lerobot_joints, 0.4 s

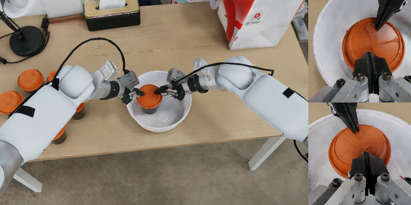R joints 25 53 -64 68 63 -22 -40, 656 -19 114, 26 73 -64, 94 -33 0, 0. L joints -47 -62 100 -67 -87 17 39, 656 30 114, 23 -61 -76, -94 -35 0, 0. Camera 175 54 1004, 44 -6 -89, -13 -99 0
{"right_j1.pos": 24.6, "right_j2.pos": 52.9, "right_j3.pos": -64.4, "right_j4.pos": 68.0, "right_j5.pos": 63.2, "right_j6.pos": -22.1, "right_j7.pos": -40.2, "right_grip.pos": 0, "left_j1.pos": -47.2, "left_j2.pos": -62.2, "left_j3.pos": 100.0, "left_j4.pos": -67.5, "left_j5.pos": -87.0, "left_j6.pos": 17.0, "left_j7.pos": 39.0, "left_grip.pos": 0}

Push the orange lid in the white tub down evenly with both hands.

{"right_j1.pos": 24.9, "right_j2.pos": 52.8, "right_j3.pos": -67.0, "right_j4.pos": 68.3, "right_j5.pos": 64.5, "right_j6.pos": -20.8, "right_j7.pos": -39.3, "right_grip.pos": 1, "left_j1.pos": -46.1, "left_j2.pos": -61.5, "left_j3.pos": 99.4, "left_j4.pos": -68.6, "left_j5.pos": -85.8, "left_j6.pos": 17.2, "left_j7.pos": 38.1, "left_grip.pos": 0}
